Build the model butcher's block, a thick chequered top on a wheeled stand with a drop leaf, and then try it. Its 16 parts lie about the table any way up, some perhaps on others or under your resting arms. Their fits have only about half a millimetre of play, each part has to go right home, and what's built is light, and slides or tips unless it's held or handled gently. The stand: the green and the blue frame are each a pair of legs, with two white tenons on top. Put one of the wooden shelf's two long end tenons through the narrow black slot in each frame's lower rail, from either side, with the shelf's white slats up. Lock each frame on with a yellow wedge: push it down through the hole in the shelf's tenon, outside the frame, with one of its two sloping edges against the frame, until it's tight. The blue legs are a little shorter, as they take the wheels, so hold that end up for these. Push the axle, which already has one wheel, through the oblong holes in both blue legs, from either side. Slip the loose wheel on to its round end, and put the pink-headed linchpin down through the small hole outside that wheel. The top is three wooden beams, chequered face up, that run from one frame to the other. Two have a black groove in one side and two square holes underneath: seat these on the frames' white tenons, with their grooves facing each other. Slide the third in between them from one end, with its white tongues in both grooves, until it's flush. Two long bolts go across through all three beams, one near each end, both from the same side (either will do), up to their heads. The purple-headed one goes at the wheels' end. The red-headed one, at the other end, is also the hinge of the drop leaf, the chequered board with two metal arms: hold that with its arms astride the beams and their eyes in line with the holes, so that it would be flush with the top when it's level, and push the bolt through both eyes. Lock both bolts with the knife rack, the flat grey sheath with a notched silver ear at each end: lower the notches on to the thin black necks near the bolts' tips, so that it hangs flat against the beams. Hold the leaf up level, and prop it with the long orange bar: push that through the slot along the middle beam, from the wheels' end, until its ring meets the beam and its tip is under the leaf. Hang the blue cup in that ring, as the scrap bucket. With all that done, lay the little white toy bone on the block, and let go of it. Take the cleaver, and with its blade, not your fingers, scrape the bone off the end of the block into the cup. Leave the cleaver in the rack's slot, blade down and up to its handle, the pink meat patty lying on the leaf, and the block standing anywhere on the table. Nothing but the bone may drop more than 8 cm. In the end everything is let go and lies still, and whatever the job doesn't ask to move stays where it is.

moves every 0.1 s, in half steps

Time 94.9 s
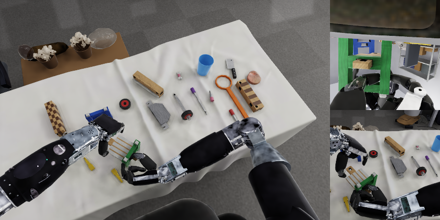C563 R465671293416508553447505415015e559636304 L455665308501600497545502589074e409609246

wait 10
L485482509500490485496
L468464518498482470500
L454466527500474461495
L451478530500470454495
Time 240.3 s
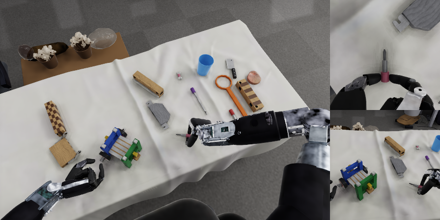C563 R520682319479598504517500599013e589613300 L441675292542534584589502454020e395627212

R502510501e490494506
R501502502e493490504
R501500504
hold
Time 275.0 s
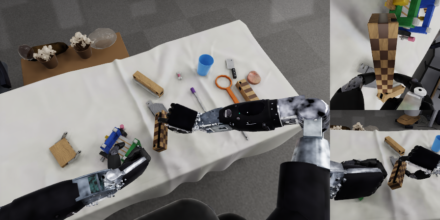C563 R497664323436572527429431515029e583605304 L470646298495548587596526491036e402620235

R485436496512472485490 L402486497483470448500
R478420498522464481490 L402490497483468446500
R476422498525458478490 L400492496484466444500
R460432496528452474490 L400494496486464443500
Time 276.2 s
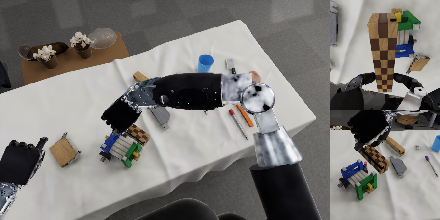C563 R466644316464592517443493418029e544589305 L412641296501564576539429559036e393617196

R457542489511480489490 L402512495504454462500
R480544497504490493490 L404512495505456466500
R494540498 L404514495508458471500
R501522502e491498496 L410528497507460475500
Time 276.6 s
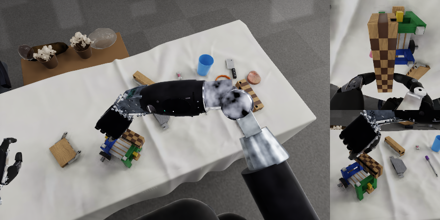C563 R460652314467593518450499413029e536594305 L389644295491561578495421561036e394620193

R499506502e491488494 L414540498506462479500
R498496501 L422546498507468481500
L428550498507472483500
L461530498503484490500
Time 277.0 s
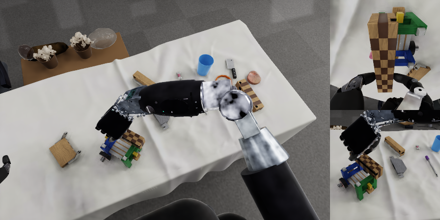C563 R460653314467593518450499413029e535592304 L375652295482560578473421555036e395626195

L492508500
hold
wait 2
R499504502
R501508502498502499490
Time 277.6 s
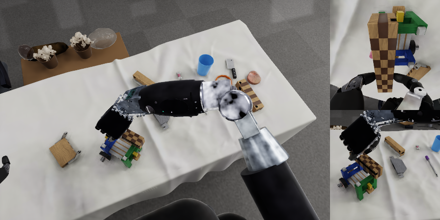C563 R460653315467593518450499413029e535592304 L373653295481560578471421554036e395627195

R501508502
R502504501
hold
hold
hold
R501502498
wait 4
R500506500
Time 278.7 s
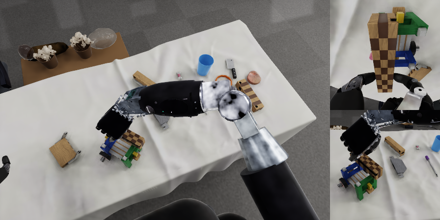C563 R460654315467593518449498414029e534593304 L373653295481560578471421554036e395627195

R499510502
R499510502
R499508502
R499510502
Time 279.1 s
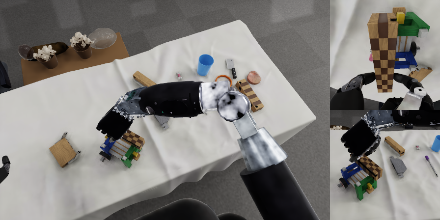C563 R460655315467593518449498414029e534594304 L373653295481560578471421554036e395627195

R500512500
R502510501e493494496
Re493492496
hold
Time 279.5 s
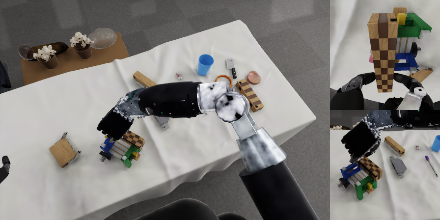C563 R460656315467593518449498414029e533593304 L373653295481560578471421554036e395627195

hold
hold
R500502500498500499522
R500502500498500499522
R502502501500500500516
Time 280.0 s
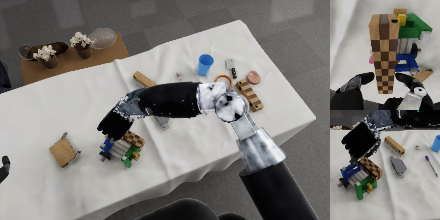C563 R460657315467593517449498414037e533594304 L373653295481560578471421554036e395627195

R500498500500500500505
hold
hold
hold
R500490500
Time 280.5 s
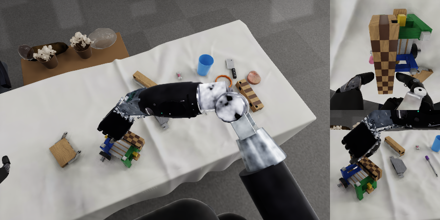C563 R460657315467593517449498414038e534593304 L373653295481560578471421554036e395627195

R502482499
R507460496
R510444492
R505462497
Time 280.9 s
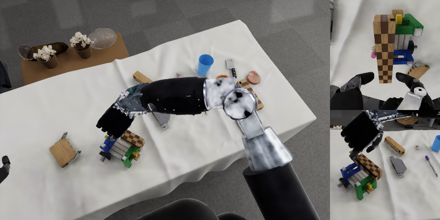C563 R462649314467593517449498414038e536589303 L373653295481560578471421554036e395627195

R500488500
hold
hold
R527504507490508506500
R557510517479516511500
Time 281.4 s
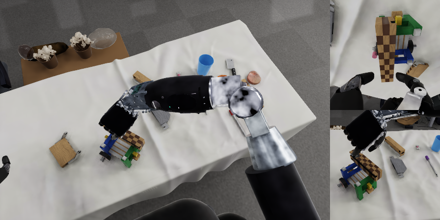C563 R465649315465593514446492416038e540589304 L373653295481560578471421554036e395627195

R572514525472524513500
R571512523469526515500
R571512523467528516505
R571514523466532518505
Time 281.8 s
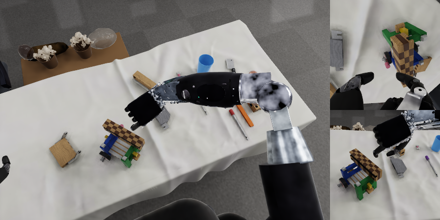C563 R480651320456590500433468433039e557592307 L373653295481560578471421554036e395627195

R571514523466536520500
R571514523464538519500
R571514523464540519500
R571514521463544521500
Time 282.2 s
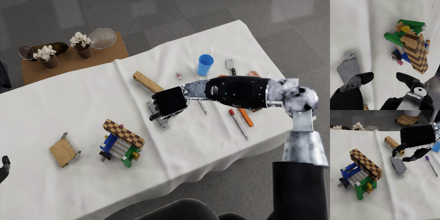C563 R494653325441581492426443466039e573596306 L373653295481560578471421554036e395627195

R571514521461546521500
R571514521461548521500
R571514521464552519505
R571516521464554519505e568524468
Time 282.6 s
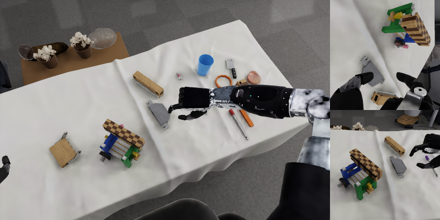C563 R508656330427568496432428512040e586600301 L373653295481560578471421554036e395627195

R571514521464556519505e565522466
R573516519464558517500
R572514519465560516500
R570514518465560514500
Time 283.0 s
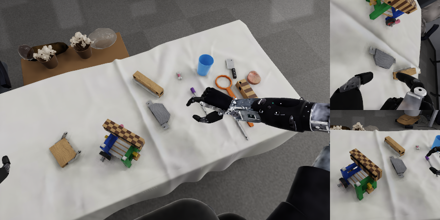C563 R523659334420559514458429557042e597602294 L373653295481560578471421554036e395627195

R570514518468560512500
R570514518468560512500
R568514518468560510505e534502466
R568512518469560508505e532502467
